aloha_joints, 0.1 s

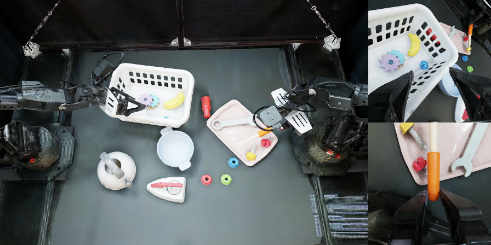R joints -32 -35 62 13 56 -64, 56 -306 77, -9 19 -98, 89 45 1, 19. L joints 19 -26 59 -4 -1 -33, 110 137 153, 25 -80 -55, -65 -56 52, 61. Camera -293 -6 942, 39 0 -92, -2 -100 -1
[0.336, -0.448, 1.037, -0.073, -0.013, -0.577, 1.00, -0.565, -0.608, 1.081, 0.227, 0.973, -1.124, 0.31]

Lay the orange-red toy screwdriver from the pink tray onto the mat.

[0.336, -0.448, 1.037, -0.073, -0.013, -0.577, 1.00, -0.498, -0.668, 1.035, 0.216, 1.049, -1.042, 0.00]
